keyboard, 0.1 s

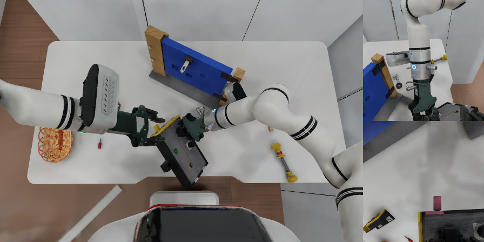R 11 718 156, -57 82 -2, 52 35 -78, 20. L -51 522 117, 70 71 2, 2 1 -100, 38. Camera 872, 1 97 25, 100 -1 0

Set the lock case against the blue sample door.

R> r5 s1 k2 e3 j4 x20 L> r1 w2
